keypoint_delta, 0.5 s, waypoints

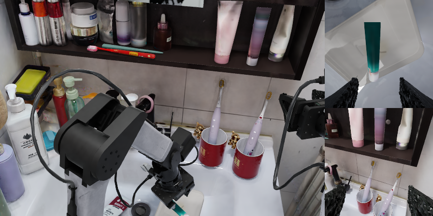R 285 334 506, -22 9 97, 97 -1 22, 72. L 68 722 552, 25 96 16, 73 -29 62, 50. Camera 717, 2 59 81, 100 -3 0

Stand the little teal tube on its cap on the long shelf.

R500500500496500499504500501 L518556518479517470483497473
